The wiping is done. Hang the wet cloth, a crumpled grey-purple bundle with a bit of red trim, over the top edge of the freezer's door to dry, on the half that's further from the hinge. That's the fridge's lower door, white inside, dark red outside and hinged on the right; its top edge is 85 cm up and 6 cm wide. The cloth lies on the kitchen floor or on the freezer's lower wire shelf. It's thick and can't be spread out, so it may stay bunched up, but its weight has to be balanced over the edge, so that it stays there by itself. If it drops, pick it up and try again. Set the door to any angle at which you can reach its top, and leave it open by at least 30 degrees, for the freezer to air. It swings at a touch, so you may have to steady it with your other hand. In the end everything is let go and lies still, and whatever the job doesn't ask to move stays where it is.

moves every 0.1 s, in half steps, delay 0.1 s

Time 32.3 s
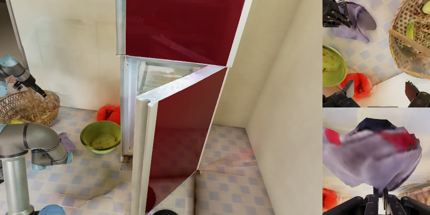C537 R347804531496565576400500495009 L329728558526590535420499560087

R499466490
R501472492
R499472493
R501472492
R499466490
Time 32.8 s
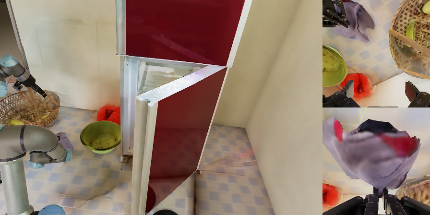C537 R347798530496565576400500495009 L329728558526590535420499560087

R499466490
R498466491
R498466491
R499466490
R499470493
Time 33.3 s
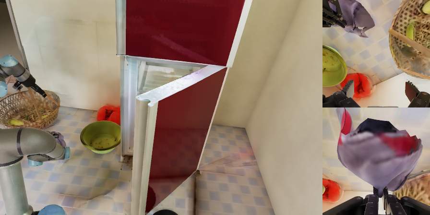C537 R346791528496565576400500495009 L329728558526590535420499560087

R502482496
R500492497
R500496500
hold
hold
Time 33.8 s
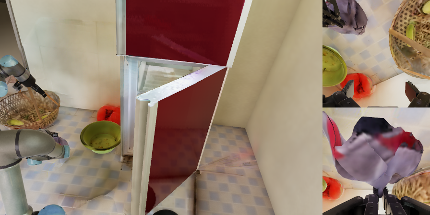C537 R346788527496565576400500495009 L329728558526590535420499560087

hold
hold
R503492503
R510476515503504500491
R522452531504508499491
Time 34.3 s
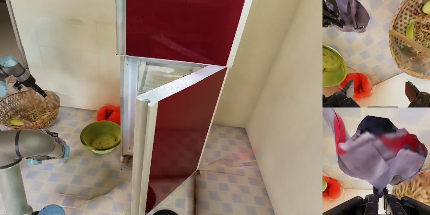C537 R347787527496565576400500495009 L329728558526590535420499560087

R537424545504512499491
R549394552506516498491
R562366557507520496491
R573338555509524495491
R587314546509528495491
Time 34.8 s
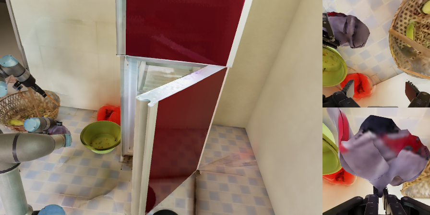C537 R358762539509561579400503508009 L329728558526590535420499560087

R597290531510530496491
R607270512512530495491
R614252487512532495491
R619242456512534495491
R621238425513534497491
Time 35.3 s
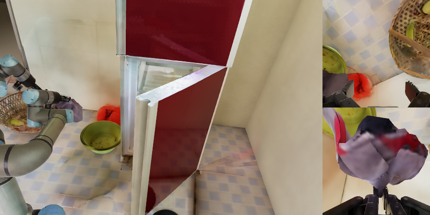C537 R380715541528554579405505530009 L329728558526590535420499560087

R621240395514534495491
R615246368514534495491
R609258342513534494491
R597276320512532495491
R587300305512530495491
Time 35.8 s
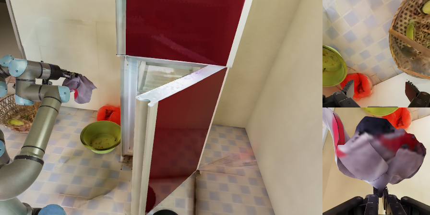C537 R406657514551545574417504555009 L329728558526590535420499560087

R576322299512528495491
R563350303510526496491
R551374313510524496491
R540402334509520498491
R529426361507516496491
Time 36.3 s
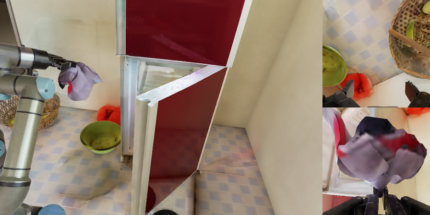C537 R421620469567537564430501572009 L329728558526590535420499560087

R519448395504512499491
R511470437501508499491
R504486472
R500498494
R500500500
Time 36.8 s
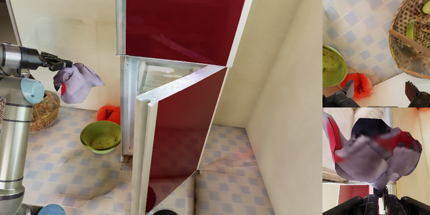C537 R425611451572534560436500577009 L329728558526590535420499560087

hold
hold
hold
hold
hold
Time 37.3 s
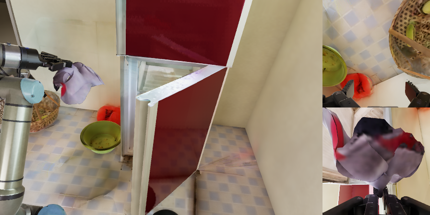C537 R425611451572534560436500577009 L329728558526590535420499560087

R504498502
R513492502503502500491
R527484500506506500491
R541472498507512502491
R555462496508516501491
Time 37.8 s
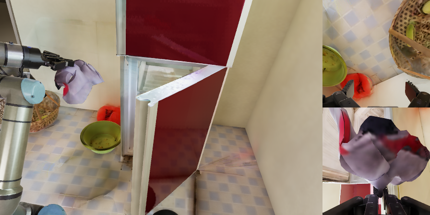C537 R428609451573533559438499578009 L329728558526590535420499560087

R568456496510518499491
R577448490512518495491
R586440482513520494491
R591432476512522492491
R594428467512524489491
